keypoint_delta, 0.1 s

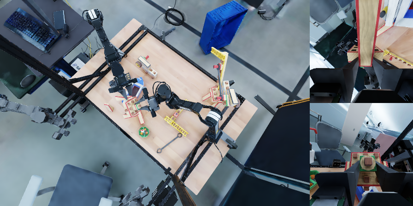R -107 900 205, -94 6 -34, -32 -49 81, 31. L -163 895 262, 30 49 -82, 60 57 57, 31. Camera 1109, 0 97 24, 100 0 0

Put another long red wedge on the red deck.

R500499501489485528509515478 L500506495483480482521516518
